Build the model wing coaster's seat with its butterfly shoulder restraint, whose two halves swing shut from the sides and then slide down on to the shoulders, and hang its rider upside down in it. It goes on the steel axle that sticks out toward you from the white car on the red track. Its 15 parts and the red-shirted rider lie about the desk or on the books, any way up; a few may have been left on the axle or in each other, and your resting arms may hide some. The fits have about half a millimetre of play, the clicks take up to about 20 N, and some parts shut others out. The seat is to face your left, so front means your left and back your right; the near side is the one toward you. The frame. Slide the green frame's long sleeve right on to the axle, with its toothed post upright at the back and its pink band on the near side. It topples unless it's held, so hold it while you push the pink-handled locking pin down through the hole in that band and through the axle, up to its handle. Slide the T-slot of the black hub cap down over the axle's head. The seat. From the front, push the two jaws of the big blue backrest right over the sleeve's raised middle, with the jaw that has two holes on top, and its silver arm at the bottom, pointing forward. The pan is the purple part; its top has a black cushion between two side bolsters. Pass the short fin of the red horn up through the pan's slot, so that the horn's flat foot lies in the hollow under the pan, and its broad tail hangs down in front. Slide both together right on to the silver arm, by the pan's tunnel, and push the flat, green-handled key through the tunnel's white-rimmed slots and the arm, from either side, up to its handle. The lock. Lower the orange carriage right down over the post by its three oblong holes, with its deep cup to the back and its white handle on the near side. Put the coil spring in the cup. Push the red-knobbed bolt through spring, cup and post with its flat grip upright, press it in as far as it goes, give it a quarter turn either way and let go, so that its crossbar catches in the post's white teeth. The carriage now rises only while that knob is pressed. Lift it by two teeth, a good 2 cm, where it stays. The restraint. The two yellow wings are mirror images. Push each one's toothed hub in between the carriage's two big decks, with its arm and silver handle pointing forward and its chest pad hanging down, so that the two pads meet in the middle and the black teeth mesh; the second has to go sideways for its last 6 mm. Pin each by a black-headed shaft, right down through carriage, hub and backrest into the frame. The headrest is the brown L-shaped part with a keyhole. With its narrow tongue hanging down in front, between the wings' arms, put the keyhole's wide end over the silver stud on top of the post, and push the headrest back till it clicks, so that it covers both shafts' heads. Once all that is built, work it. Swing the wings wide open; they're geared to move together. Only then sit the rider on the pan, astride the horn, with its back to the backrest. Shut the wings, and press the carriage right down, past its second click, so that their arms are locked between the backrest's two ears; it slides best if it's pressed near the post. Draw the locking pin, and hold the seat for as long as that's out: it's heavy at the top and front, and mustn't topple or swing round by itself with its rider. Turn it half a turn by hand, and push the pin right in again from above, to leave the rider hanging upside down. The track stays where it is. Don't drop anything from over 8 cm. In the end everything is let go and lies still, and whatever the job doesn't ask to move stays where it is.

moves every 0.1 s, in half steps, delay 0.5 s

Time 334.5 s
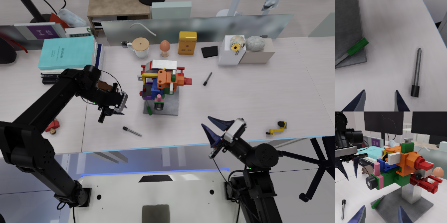C567 R534640294426499567567502574034 L458677315560579488471507405030

L483520485499506510500
L485516487499506510500
L485516487500504508500
L485516487498504508500
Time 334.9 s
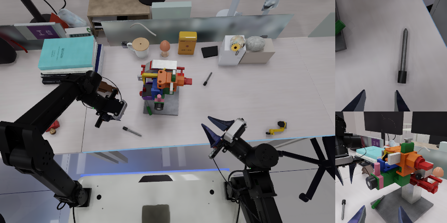C567 R534640294426499567567502574034 L453683311551584484464504407030

L487514487498504508500
L487514489498504508500
L490510491498504506500
L494506494
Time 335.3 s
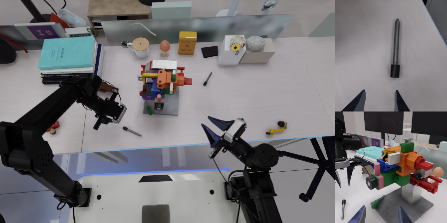C567 R534640294426499567567502574034 L451686309547587483460503408030

L494506494
L494506494
L494506494
L494506496
